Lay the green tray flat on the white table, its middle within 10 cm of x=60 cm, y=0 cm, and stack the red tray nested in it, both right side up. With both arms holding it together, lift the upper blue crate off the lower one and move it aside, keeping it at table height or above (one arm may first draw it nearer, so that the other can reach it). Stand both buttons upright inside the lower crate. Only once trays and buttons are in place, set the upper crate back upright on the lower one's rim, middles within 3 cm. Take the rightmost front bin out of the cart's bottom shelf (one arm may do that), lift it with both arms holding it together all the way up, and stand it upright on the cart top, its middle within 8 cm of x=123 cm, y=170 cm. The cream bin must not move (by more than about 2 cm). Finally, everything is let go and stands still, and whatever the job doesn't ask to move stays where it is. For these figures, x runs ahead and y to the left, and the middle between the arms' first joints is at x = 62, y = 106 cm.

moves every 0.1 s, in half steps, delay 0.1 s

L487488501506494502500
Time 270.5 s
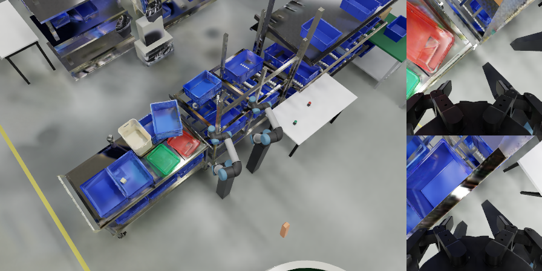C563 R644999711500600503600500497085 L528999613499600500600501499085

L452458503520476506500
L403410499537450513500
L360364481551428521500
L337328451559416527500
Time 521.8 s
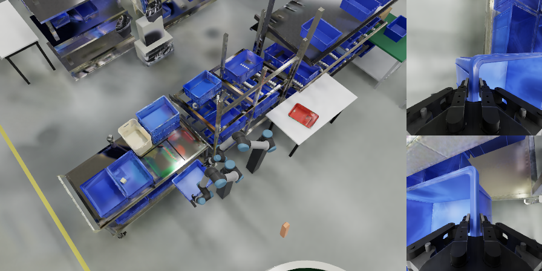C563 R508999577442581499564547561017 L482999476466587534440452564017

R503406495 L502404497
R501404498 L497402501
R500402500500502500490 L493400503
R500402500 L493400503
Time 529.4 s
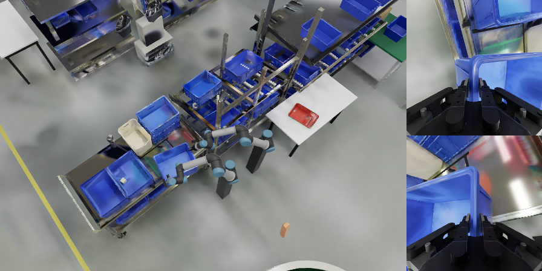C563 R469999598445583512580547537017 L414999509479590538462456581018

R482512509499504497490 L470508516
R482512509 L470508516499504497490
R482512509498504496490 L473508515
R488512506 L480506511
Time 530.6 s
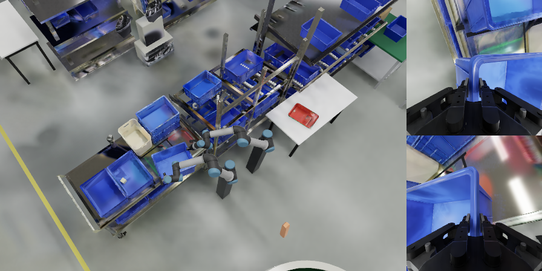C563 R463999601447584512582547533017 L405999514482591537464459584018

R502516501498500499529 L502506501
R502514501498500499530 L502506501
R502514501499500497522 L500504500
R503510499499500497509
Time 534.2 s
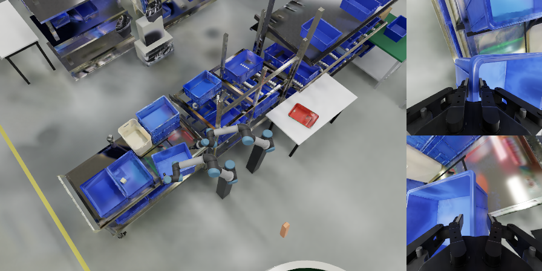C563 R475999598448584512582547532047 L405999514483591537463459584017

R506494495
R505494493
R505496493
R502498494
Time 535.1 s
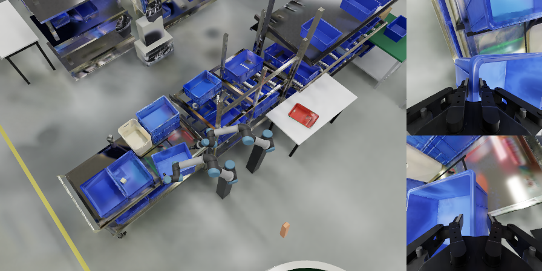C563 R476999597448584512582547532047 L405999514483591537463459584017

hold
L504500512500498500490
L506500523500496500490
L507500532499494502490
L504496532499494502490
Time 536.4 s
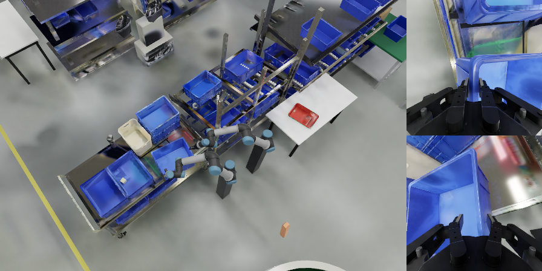C563 R476999597448584511582547532047 L408999529479591535455459579017

L504492532501494503490
L506492533502494501490
L505492535502494501490
L503492534501494503490
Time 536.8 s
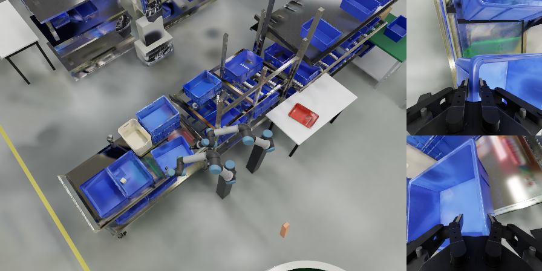C563 R476999597448584511582547532047 L410999534478591534452459578017

L503492534501494503490
L506492533501494503490
L505490535499494502490
L504490532499494502490
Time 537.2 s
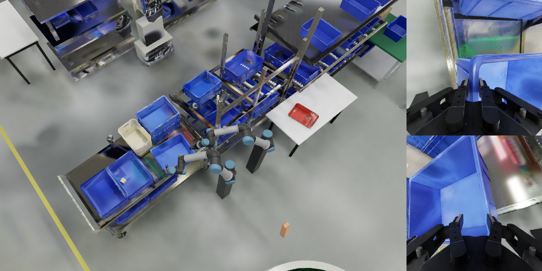C563 R476999597448584511582547532047 L411999540476591533449459576017

L503490534501494503490
L503492534502494501490
L505492535502494501490
L504492532501494503490
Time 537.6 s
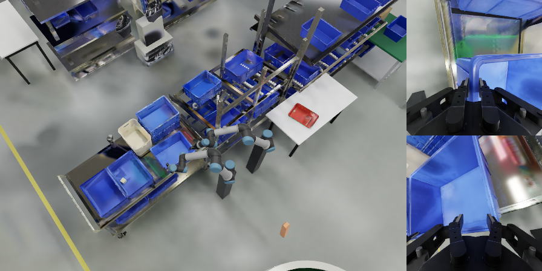C563 R476999597448584511582547532047 L412999545475591533447459574017

L506494533501494503490
L506494533501494503490
L505494535501494503490
L504494532501494503490
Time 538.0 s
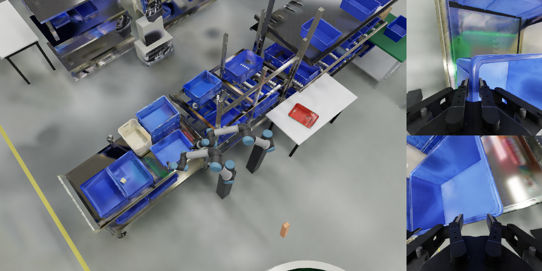C563 R476999597448584511582547532047 L413999551474591532444458572017

L506500531504494505490
L508504527505494506490
L506504519504496505490
L506506509505498506490
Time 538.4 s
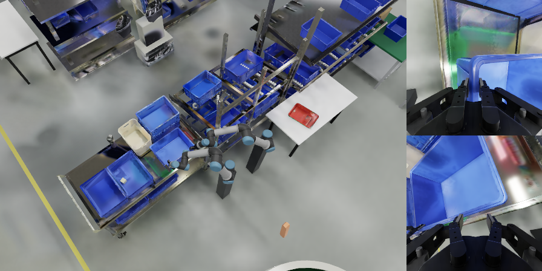C563 R476999597448584511582547532047 L415999556471590533442456569017

L506512499507500507490
L506510499507500507490
L500504500
L499502502
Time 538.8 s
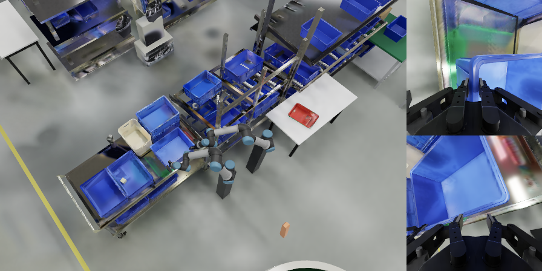C563 R476999597448584511582547532047 L416999555468588536444452567017

L499504502500500500521
L500504500500500500521
L500504500501500498534
L500504500501498498527
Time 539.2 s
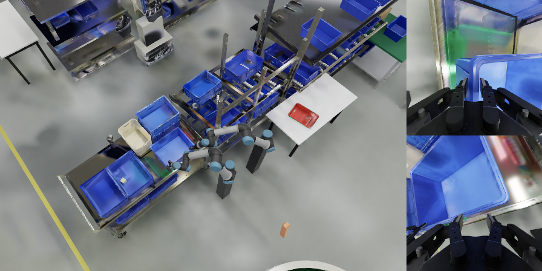C563 R476999597448584511582547532047 L416999555468587536444452567037

L500502500500498500515
hold
L505488496
L508476491
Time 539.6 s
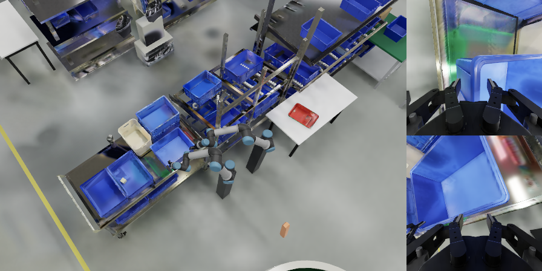C563 R476999597448584511582547532047 L416999555468588536444452567051

L518442481
L524418473
L527394468
L528388466
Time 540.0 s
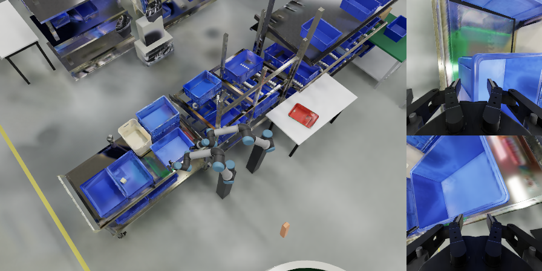C563 R476999597448584511582547532047 L420999551468588536443452567051

L518424478
L507462490
L498494499
L498494499
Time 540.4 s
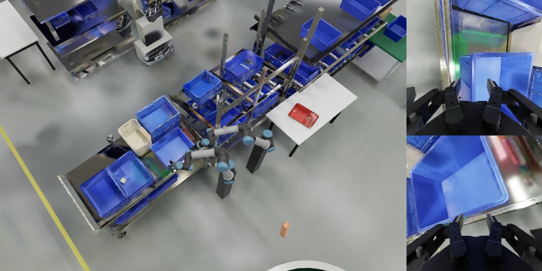C563 R476999597448584511582547532047 L422999548468588536444452567051

L498494499
L498494499
L500496500
hold
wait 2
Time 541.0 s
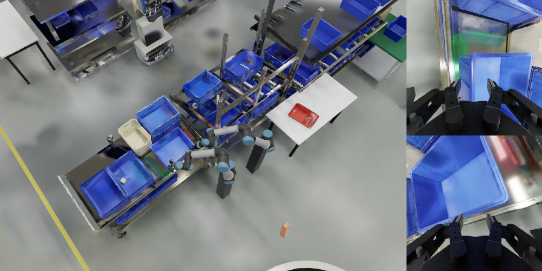C563 R476999597448584511582547532047 L422999548467588536444452567051

hold
hold
hold
hold
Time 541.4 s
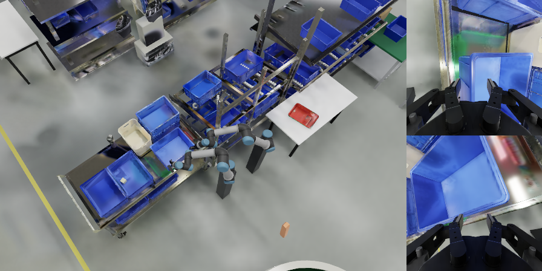C563 R476999597448584511582547532047 L422999548467587536444452567051

hold
hold
hold
hold
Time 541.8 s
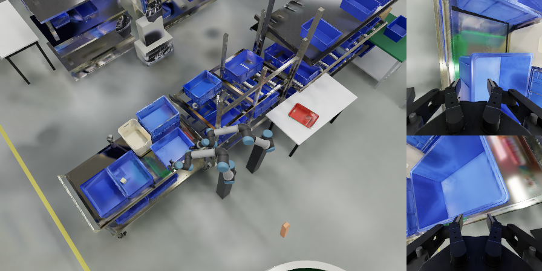C563 R476999597448584511582547532047 L422999548467587536444452567051

hold
hold
hold
hold
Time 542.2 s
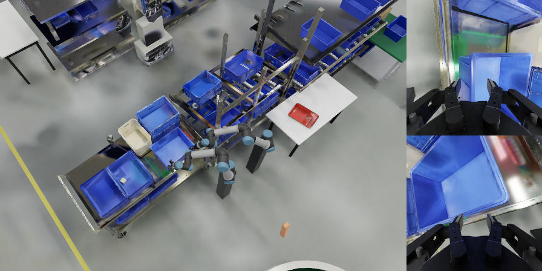C563 R476999597448584511582547532047 L422999548467587536444452567051

done
